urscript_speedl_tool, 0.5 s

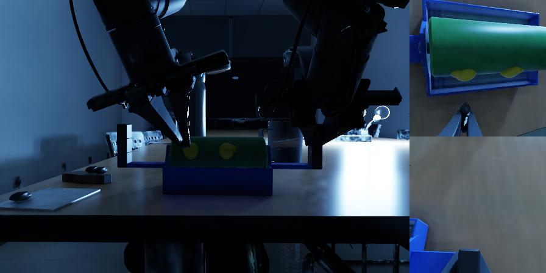R 154 20 480, 5 67 74, 100 0 -7, 14. L -28 18 429, 34 88 33, 94 -32 -14, 6. Camera 92, 0 4 100, 100 0 0

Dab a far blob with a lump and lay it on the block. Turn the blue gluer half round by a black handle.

speedl(in_tool([-0.004, 0.001, -0.007, -0.05, 0.00, 0.02]), a=5) # right
rq_move(255) # right
speedl(in_tool([0.000, 0.007, 0.011, -0.01, -0.01, -0.03]), a=5) # left
rq_move(255) # left
